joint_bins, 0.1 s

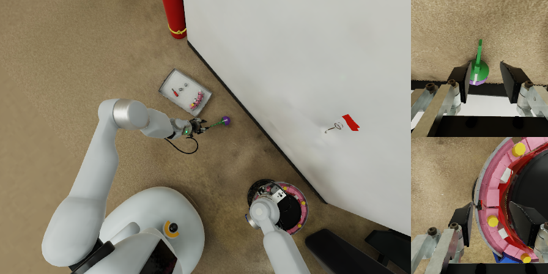R joints 40 55 -94 102 145 -11 63, 478 -186 303, 27 -19 -94, 0 -98 19, 48. L joints -16 -53 116 -71 61 22 2, 488 269 79, 55 -24 -80, 25 96 -12, 40. Camera 382 164 1267, 4 5 -100, 76 -65 0

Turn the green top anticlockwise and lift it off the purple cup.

128 128 128 128 128 128 128 128 133 125 129 132 133 139 131 104
